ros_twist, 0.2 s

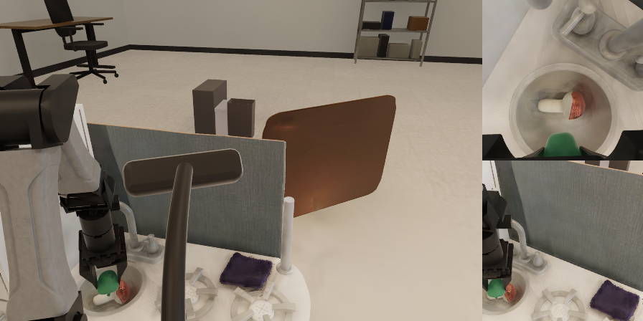R 262 131 45, 20 19 -96, 58 -82 -4, 40. Camera -190 -291 616, 86 23 -45, 25 -97 0

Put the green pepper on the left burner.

twist: {linear: {x: -0.004, y: 0.000, z: 0.000}, angular: {x: -0.01, y: 0.01, z: 0.00}}
gripper: {position: 0.032}
